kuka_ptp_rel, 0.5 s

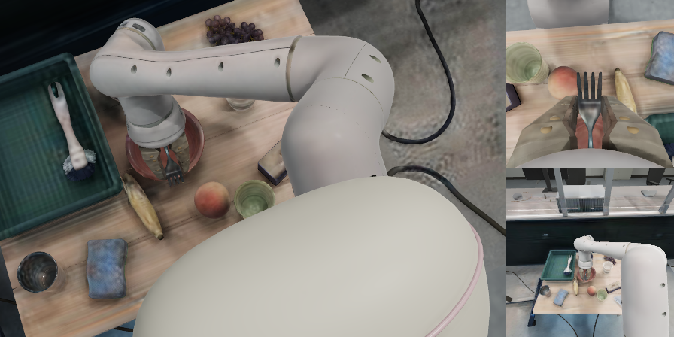R joints 3 46 47 75 -12 87 -125, 491 31 165, -42 4 -91, 10 99 0, 26. Camera 122 33 1277, 27 -12 -96, -41 -91 0

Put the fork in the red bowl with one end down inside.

PTP_REL {A1 0.10, A2 1.70, A3 -0.27, A4 0.76, A5 -1.10, A6 -2.05, A7 -0.05}
GRIP(0.0)
